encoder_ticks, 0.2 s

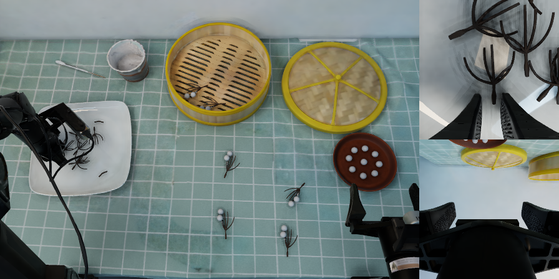R joints -1 -1 3 -3 18 2, 180 -295 167, 96 -1 -27, 0 100 -3, 99. L joints 18 111 -59 -4 43 64, 309 390 19, 0 1 -100, -70 -72 -1, 15. Camera -1 0 855, 38 3 -92, 1 -100 -3
2035,2041,2084,2009,2248,2070,99,2252,3310,1376,2005,2543,2776,15

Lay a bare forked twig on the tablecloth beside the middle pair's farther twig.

2035,2041,2084,2009,2248,2070,99,2249,3313,1377,1998,2541,2774,8
